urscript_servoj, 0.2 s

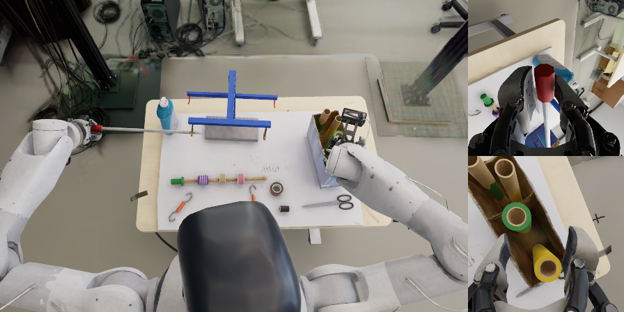R joints 71 -35 -76 -121 46 57 17, 466 -394 255, 62 -34 -71, -36 -92 12, 62. L joints -29 -13 30 -94 -111 51 14, 520 440 270, 58 -4 -81, 81 -5 58, 21. Camera 8 -3 1213, 40 -1 -92, -2 -100 1
servoj([1.2405, -0.6179, -1.3307, -2.1201, 0.7959, 0.9957, 0.2935]) # right
rq_move(130) # right
servoj([-0.5004, -0.2251, 0.5309, -1.6479, -1.9332, 0.8858, 0.2505]) # left
rq_move(213) # left

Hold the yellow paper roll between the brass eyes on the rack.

servoj([1.3774, -0.6237, -1.4631, -2.2207, 0.9691, 1.0011, 0.1033]) # right
rq_move(131) # right
rq_move(225) # left
